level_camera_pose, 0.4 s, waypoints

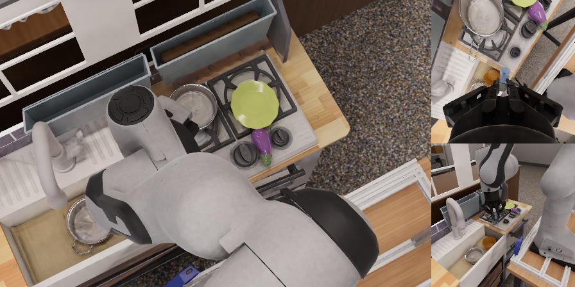R -99 1340 334, 7 99 -9, 83 -11 -54, 16. Camera 1433, 0 96 29, 100 0 0
R475835333507599491583489446016

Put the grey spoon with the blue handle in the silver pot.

R449849325492600499524501403000
